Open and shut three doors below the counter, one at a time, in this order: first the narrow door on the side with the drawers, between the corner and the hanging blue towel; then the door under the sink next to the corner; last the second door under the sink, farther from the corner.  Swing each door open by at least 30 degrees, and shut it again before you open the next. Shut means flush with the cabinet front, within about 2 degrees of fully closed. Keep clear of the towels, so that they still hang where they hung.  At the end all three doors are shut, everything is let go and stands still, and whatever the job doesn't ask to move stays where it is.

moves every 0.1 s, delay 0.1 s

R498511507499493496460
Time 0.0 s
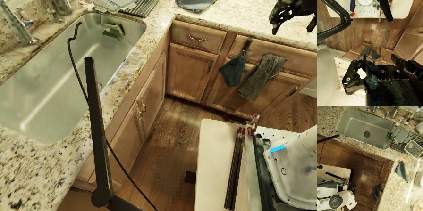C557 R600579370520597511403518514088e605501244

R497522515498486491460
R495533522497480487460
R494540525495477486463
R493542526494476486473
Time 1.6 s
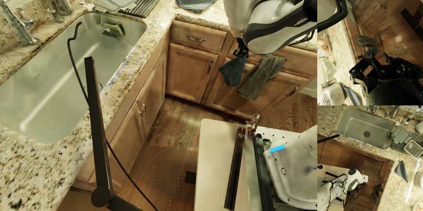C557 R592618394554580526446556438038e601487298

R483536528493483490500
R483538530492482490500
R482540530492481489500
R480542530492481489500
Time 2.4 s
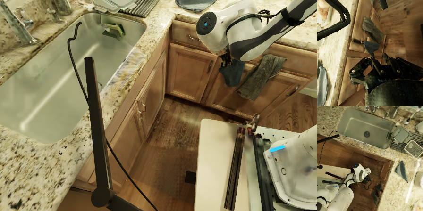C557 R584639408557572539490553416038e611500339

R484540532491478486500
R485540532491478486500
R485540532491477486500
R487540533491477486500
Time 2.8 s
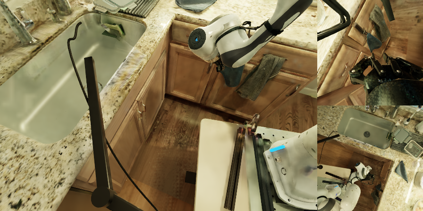C557 R579651415556569546516545412038e609511352

R488540533491477487500
R490539534491476487500
R491539534492476487500
R493540534492476488500
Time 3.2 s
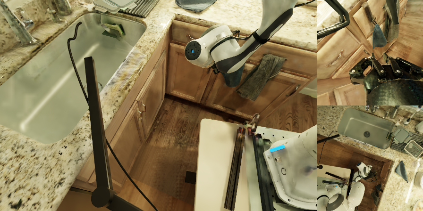C557 R576662423553567552541534415038e606522360

R494541534491476489500
R496542534491475489500
R498542535491475489500
R500541534491475490500
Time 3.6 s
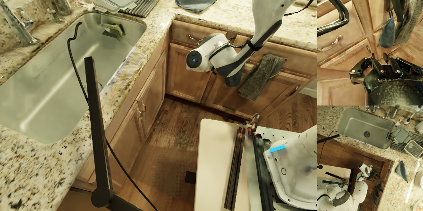C557 R576674431548565559563521426038e605531365

R501541534491475490500
R502540534491474491500
R504540535491474491500
R506539535493479493500
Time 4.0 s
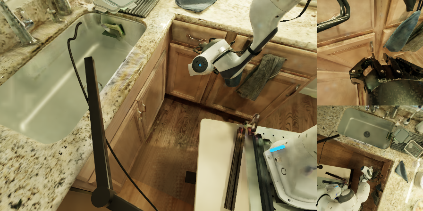C557 R577685440539567563581508442038e606540369

R508539535495484495500
R505532528497490497500
R504529526498494498500
R503526524499496499500
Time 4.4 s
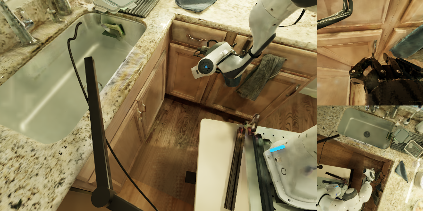C557 R581696448533568565589501454038e607549372

R503522523499497500500
R503520521500497500500
R503517519
R502514516
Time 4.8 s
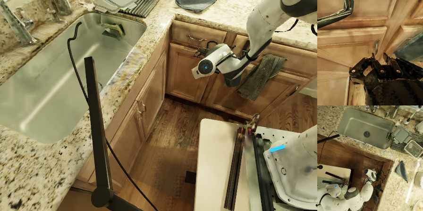C557 R583702453533568565589500455038e608556373

R501512514
R500508511
R500507510
R500506510
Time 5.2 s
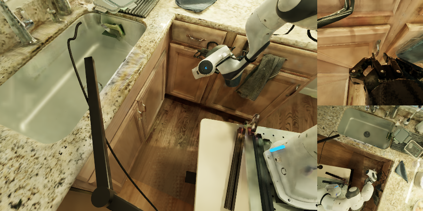C557 R584705456533568565589500455038e608560373

R501507510
R501507510
R501506509
R500504507
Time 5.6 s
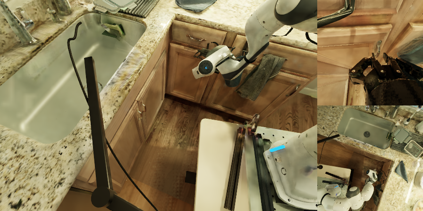C557 R585706457533568565589500455038e608562373

R499503505
R498502504
R498501503
R498500503
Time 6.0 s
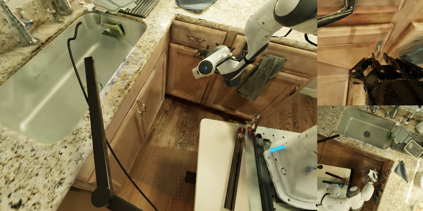C557 R585707458533568565589500455038e608563374

R499500503
R499500502
hold
hold
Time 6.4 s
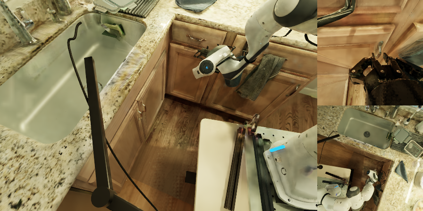C557 R585707459532568566590500457038e608564374

hold
hold
hold
hold
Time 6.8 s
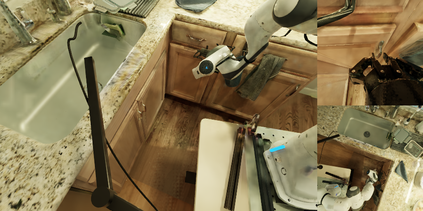C557 R584707459532568566590500457038e608564373

hold
R502500501500500500462
R504501501500500500462
R504501501500500500465
R502500501499500500475
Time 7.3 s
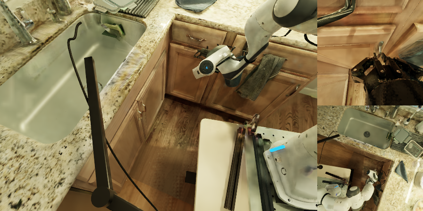C557 R585707459532568566590500457021e608564374

R501500500499500501485
R499499500500500501492
R494499491499504501492
R489499481499507501492
R481499468499512501492
